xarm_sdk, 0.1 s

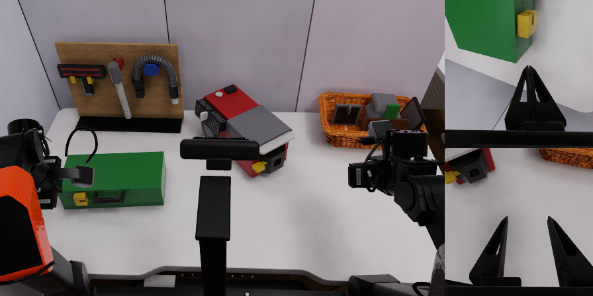R 200 -310 212, 81 13 -57, 16 -99 0, 42. L 184 388 133, 41 3 -91, -91 -6 -41, 0. Camera -385 -19 859, 70 2 -71, 3 -100 0
right.set_servo_cartesian([200.5, -310.0, 211.9, 179.7, -55.0, 9.5])
right.set_gripper_position(387)
left.set_servo_cartesian([183.7, 388.3, 133.5, -156.0, 0.2, -86.0])
left.set_gripper_position(0)

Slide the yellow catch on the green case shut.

right.set_servo_cartesian([200.5, -310.2, 211.9, 179.8, -55.0, 9.4])
right.set_gripper_position(395)
left.set_servo_cartesian([182.9, 388.1, 136.1, -156.0, 0.2, -86.0])
